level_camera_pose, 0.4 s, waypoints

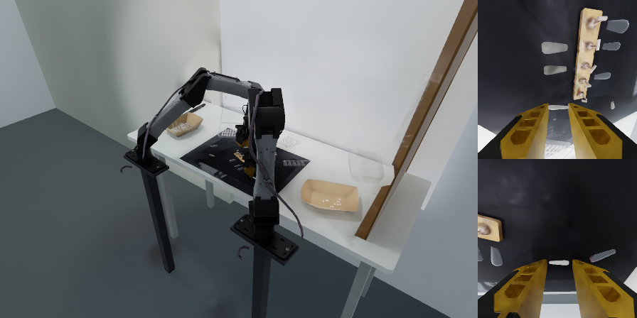R 61 765 948, -1 100 -2, 77 -1 -64, 34. L 24 747 1138, -18 97 -14, -82 -23 -53, 26. Camera 777, 0 58 81, 100 1 0
R515691487499600498577499436034 L506687535482597486418477447026

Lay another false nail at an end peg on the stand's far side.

R515692487500600496577498436034 L506687533481597484418476449022
